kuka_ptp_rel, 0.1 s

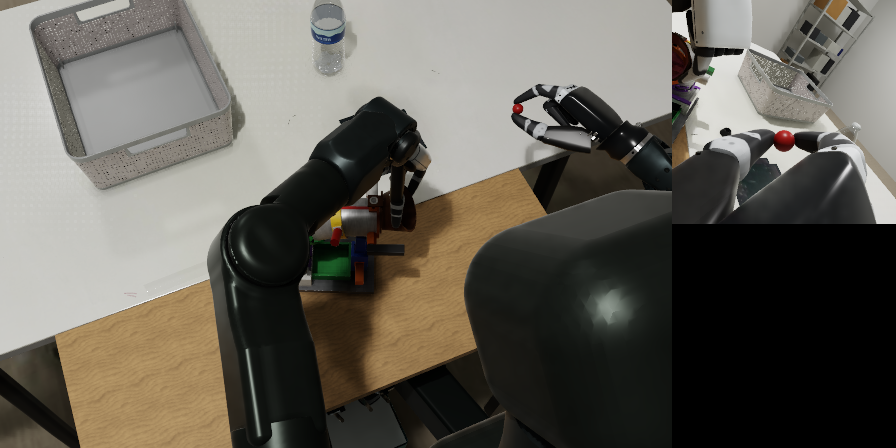R joints -24 -40 -16 0 -3 -5 37, 499 -306 267, 56 82 -12, 73 -42 53, 12, tips -22 58 215, -15 88 209, -21 60 145, -42 70 137, -64 81 133. L joints -106 7 -95 36 -18 0 -49, 443 -104 200, -44 6 -90, 68 -63 -37, 69, tips 22 70 187, 15 157 183, 26 99 132, 45 106 120, 66 117 112. Camera -4 184 1107, 44 -18 -88, -38 -93 0

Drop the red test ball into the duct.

R: GRIP(0.0)
L: PTP_REL {A1 0.17, A2 -0.06, A3 -0.07, A4 0.06, A5 0.10, A6 -0.06, A7 0.10}
L: GRIP(24.2)
